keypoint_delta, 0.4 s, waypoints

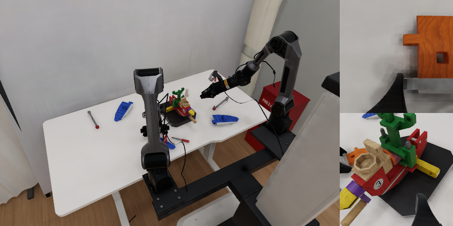R 183 693 894, -79 59 15, 32 19 93, 35. L -81 827 736, -6 87 49, 99 -1 14, 74. Camera 840, 0 68 73, 100 0 0

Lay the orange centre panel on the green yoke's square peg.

R517461496477453520466431516 L524372527515498487537516490
